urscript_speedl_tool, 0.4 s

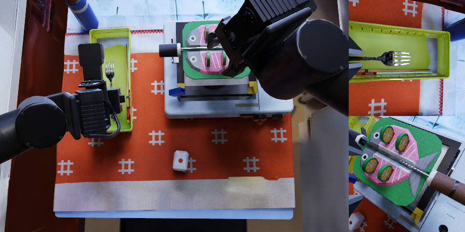R 87 601 241, -23 97 2, 48 13 -87, 57. L -180 737 194, -5 92 38, 100 2 7, 13. Camera 843, -2 98 19, 100 2 0

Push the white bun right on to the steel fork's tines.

speedl(in_tool([-0.082, 0.068, 0.028, -0.09, 0.02, -0.39]), a=5) # right
rq_move(115) # right
speedl(in_tool([0.006, -0.003, -0.023, -0.01, 0.29, 0.07]), a=5) # left
rq_move(255) # left
